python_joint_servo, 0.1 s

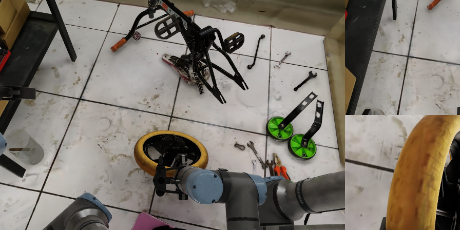R joints -2 -61 -145 -53 69 -6, 242 -51 141, 36 15 -92, 93 -1 37, 46. L joints -45 -53 -110 -87 69 42, 373 376 426, 49 -2 -87, -3 -100 1, 88. Camera -20 0 1056, 47 -4 -88, -2 -100 3
right.servo_j([-0.041, -1.063, -2.537, -0.931, 1.206, -0.106])
right.gripper.move(0.046)
left.servo_j([-0.792, -0.917, -1.924, -1.511, 1.204, 0.735])
left.gripper.move(0.088)

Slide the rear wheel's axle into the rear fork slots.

right.servo_j([-0.169, -1.088, -2.440, -0.979, 1.320, -0.212])
right.gripper.move(0.009)
left.servo_j([-0.799, -0.912, -1.936, -1.504, 1.196, 0.734])
left.gripper.move(0.047)
